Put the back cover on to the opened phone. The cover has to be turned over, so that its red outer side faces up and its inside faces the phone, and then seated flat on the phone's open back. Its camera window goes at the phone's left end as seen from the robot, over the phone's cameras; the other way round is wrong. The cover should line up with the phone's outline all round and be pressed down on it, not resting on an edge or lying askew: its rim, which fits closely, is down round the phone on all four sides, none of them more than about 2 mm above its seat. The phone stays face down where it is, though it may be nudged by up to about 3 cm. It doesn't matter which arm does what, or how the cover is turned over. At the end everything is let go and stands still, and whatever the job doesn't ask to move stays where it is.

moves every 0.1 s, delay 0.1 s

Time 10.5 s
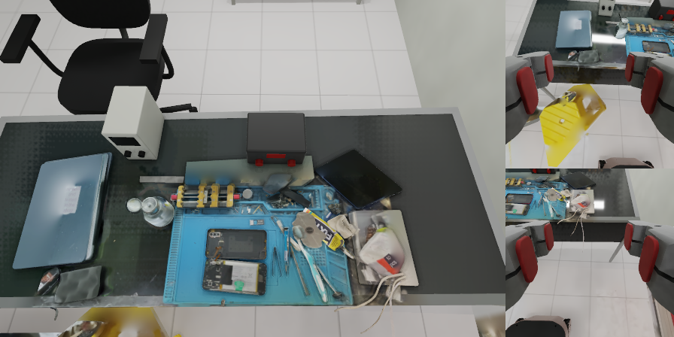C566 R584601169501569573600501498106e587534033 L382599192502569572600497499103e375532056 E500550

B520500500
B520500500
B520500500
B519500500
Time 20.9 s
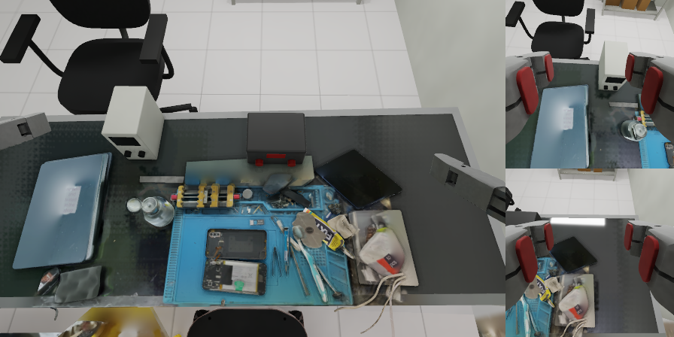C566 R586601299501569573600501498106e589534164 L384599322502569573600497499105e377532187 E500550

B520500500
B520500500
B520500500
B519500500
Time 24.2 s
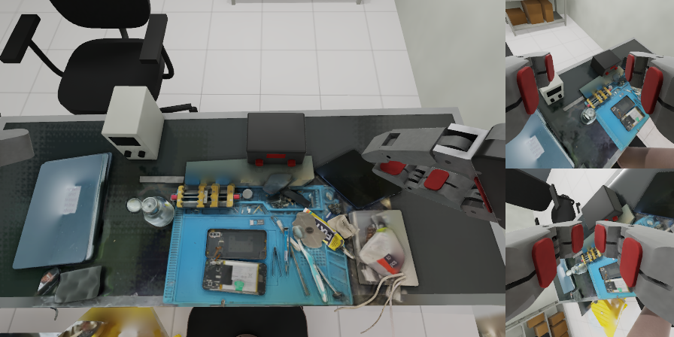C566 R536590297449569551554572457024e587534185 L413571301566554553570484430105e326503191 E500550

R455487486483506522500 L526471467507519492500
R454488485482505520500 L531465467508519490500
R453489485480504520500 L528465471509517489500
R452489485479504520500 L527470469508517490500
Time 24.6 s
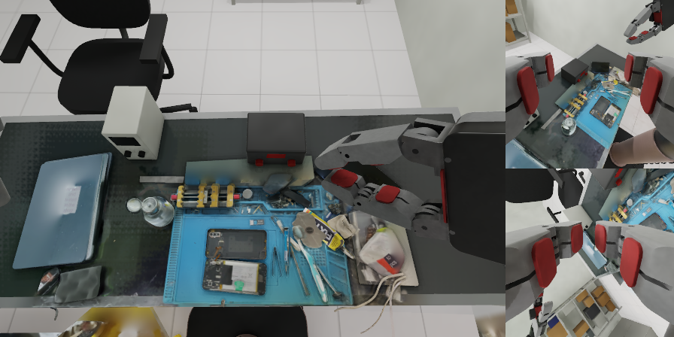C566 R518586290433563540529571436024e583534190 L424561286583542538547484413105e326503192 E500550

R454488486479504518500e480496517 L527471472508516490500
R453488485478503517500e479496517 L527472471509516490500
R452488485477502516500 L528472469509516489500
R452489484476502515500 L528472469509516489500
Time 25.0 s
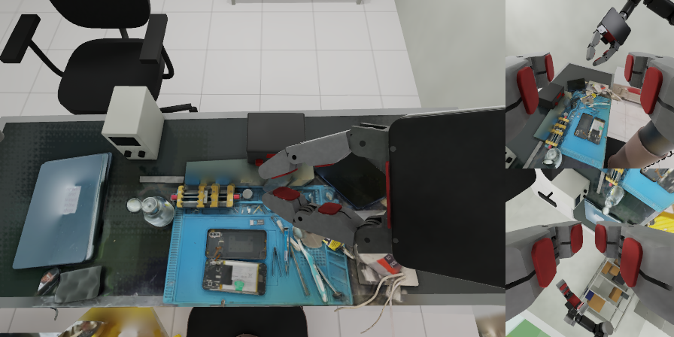C566 R495581283417552522505547412023e575532200 L437547271596522517519492402105e333511196 E500550

R452488484475501515500 L525475473509514490500
R453488484475500514500 L521479477507511491500
R458489486478499512500 L515484483505508493500
R464492488481499509500 L509491490503505496500
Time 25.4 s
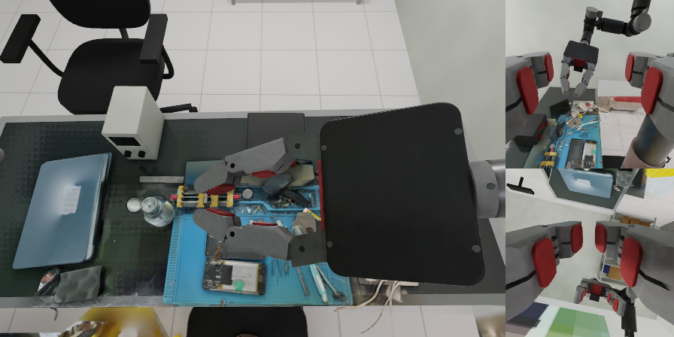C566 R475576275408538506499512401023e570528209 L445538260600508500500502400105e339515202 E500550

R476494492486500506500 L504496496501502498500
R484496495492500504500e504496510
R492498498497500502500e506499505
R500501498
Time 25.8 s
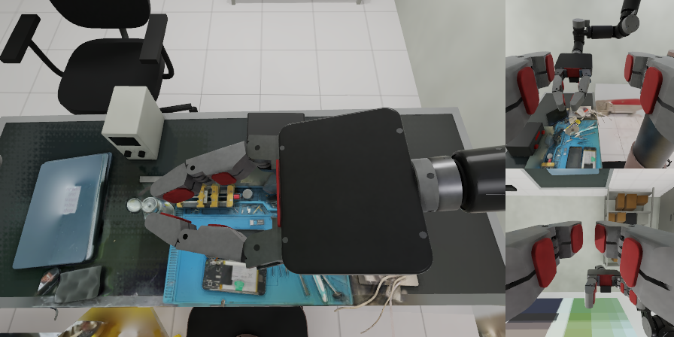C566 R467574274405531502497497400023e569526214 L446537259600506499499502400106e340516203 E500550

hold
hold
hold
hold
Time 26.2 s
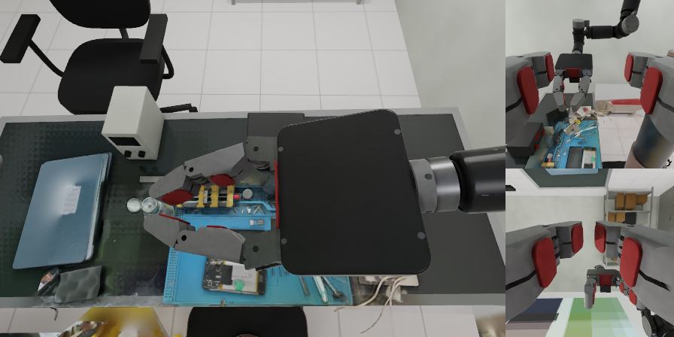C566 R467574274405531502497497400023e570526214 L446537259600506499499503400105e340516203 E500550

hold
R500507500e500507501 L500507500e500507500
R500514500e500513501 L500514500e500514500
R500518500e501515502 L500518500e500516501
R500518499e500519500 L501516500e498518500
R500518501e500520501 L500519499e499520500
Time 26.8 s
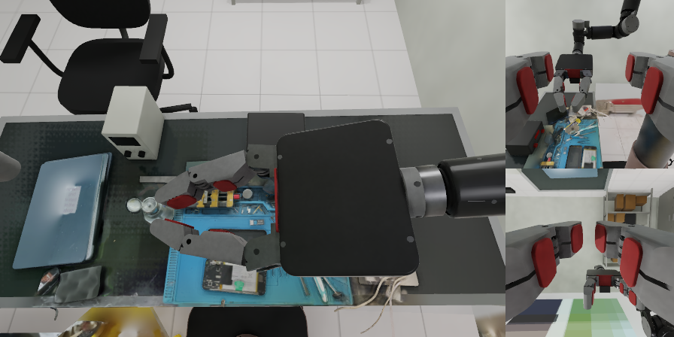C566 R467580274405532502497498400023e570531214 L447543259600506499499503400105e340522203 E500550

R500518500e500518501 L500518500e500518500
R500518500e500517501 L500518500e500518501
R500518500e500518501 L500518500e500518500
R500517500e499518501 L500518500e500518501
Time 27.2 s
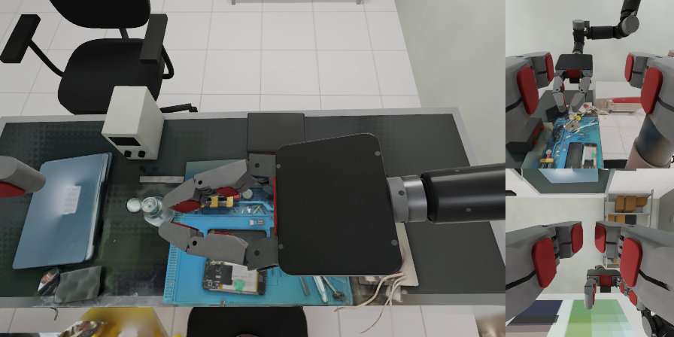C566 R467586274405532502497497400023e570537214 L447549259600506499499503400106e340528203 E500550

R500518500e500518501 L500518500e500518501
R499518500e500518501 L500517500e500518501
R500517500e500518501 L500517500e500518501
R500517500e500518501 L500518500e500518501
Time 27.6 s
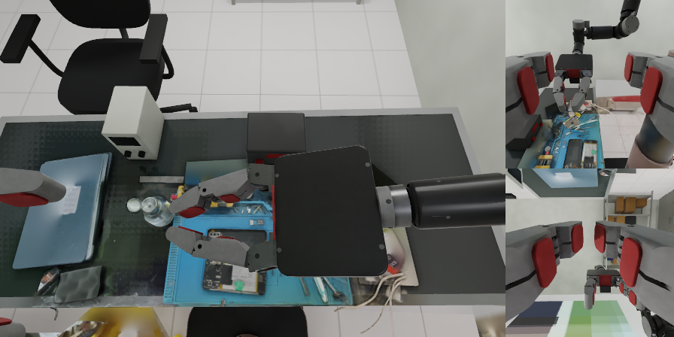C566 R467594274405532501498497400023e570545214 L447557259600506499499503400106e340536203 E500550

R500518500e500518501 L500518500e500518501
R500518500e500518501 L500518500e500518501
R500518500e500518501 L500518500e500518501
R500518500e500518501 L500518500e500518501
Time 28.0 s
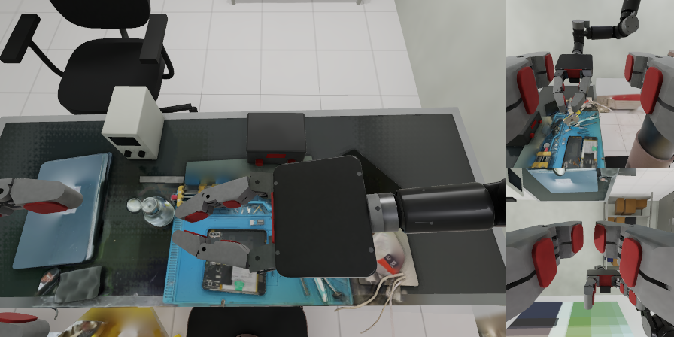C566 R467601274405532501498497400024e570552214 L447564259600506499499503400105e340543203 E500550

R500518500e499518501 L500518500e500518501
R500517500e499518501 L500518500e500518501
R500517500e500518501 L500517500e500518501
R500518500e500518501 L500517500e500518501
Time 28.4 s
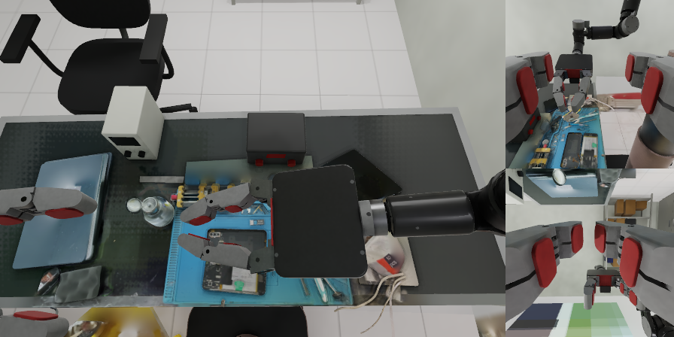C566 R467608274405532501498498400024e570559214 L447571259600506499499503400105e340550203 E500550

R500518500e500518501 L500518500e500518501
R500518500e500518501 L500518500e500518501
R500518500e500518501 L500518500e500518501
R500518500e500518501 L500518500e500518501
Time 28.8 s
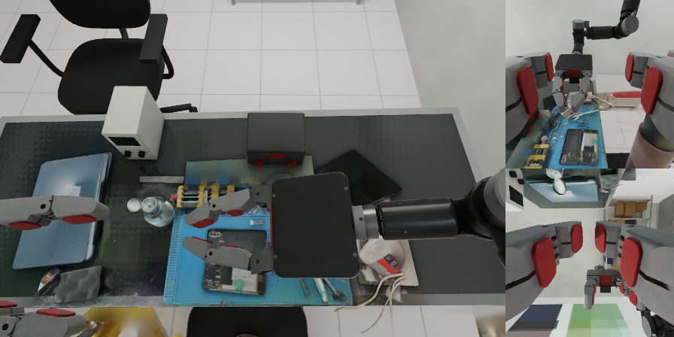C566 R467614274405532501498498400024e570566214 L447577259600506499499503400106e340556203 E500550

R500517500e500518501 L500517500e500518501
R500517500e500518501 L500517500e500518501
R500518500e500517501 L500518500e500518501
R500518500e500518501 L500518500e500518501
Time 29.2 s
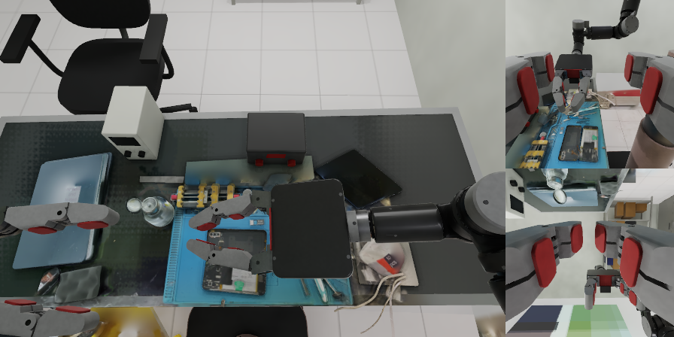C566 R467622274405532501498498400023e570573214 L447585259600506499499503400106e340564203 E500550

R500518500e500518501 L500518500e500518501
R500518500e500518501 L500518500e500518501
R500517500e500518501 L500518500e500518501
R500517500e500518501 L500518500e500518501
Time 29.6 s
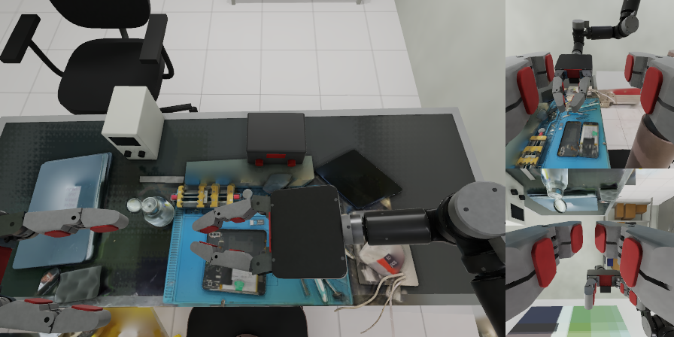C566 R467629274405532501498498400023e570580214 L447592259600506499499503400105e340571203 E500550

R500518500e499518501 L500517500e500518501
R500518500e499518501 L500517500e500518501
R500518501e500518501 L500518501e500518501
R500518500e500518501 L500518500e500518501
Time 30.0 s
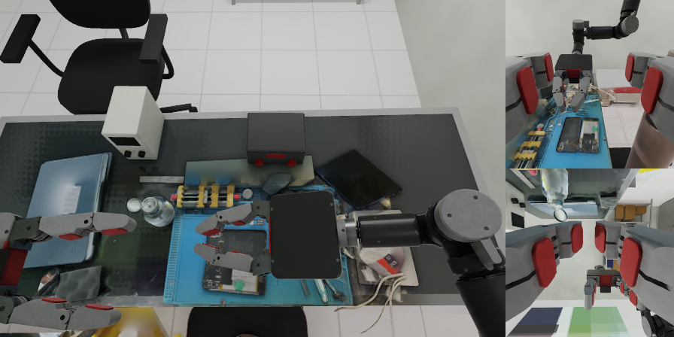C566 R467636274405532501498498400023e570587214 L447599259600506499499503400105e340578203 E500550

R500518500e500518501 L500517500e500517500
R500517500e500518501 L500518500e500517501
R500517500e500518501 L500518500e500518501
R500518500e500518501 L500517500e500518501
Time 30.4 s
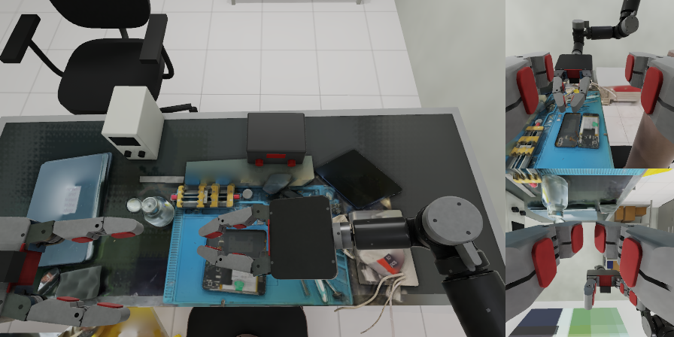C566 R467643274405532501498497400023e570594214 L447606259600506499499503400105e340585203 E500550

R500518500e500518501 L500518500e500518501
R500518500e500518501 L500518500e500518501
R500518500e500518501 L500518500e500518501
R500518500e500518501 L500518500e500518501
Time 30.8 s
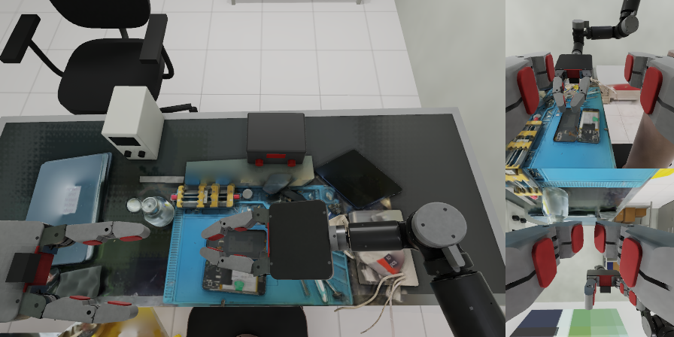C566 R467650274405532501498497400023e570601214 L447613259600506499499503400106e340592203 E500550

R500518500e500518501 L500517500e500518501
R500517500e500518501 L500517500e500518501
R500517500e500518501 L500518500e500518501
R500518500e499518501 L500518500e500518501
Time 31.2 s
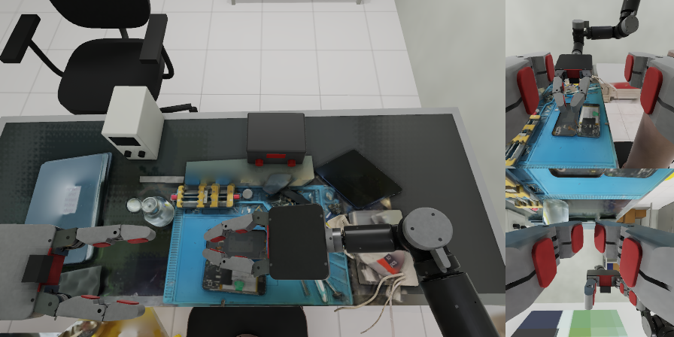C566 R467657274405532501498497400024e570608214 L447620259600506499499503400106e340599203 E500550

R500518500e499518501 L500518500e500518501
R500511500e500512501 L500512500e500512501
R500505500e500506501 L500506500e500506501
R500503500e500503501 L500503500e500503501
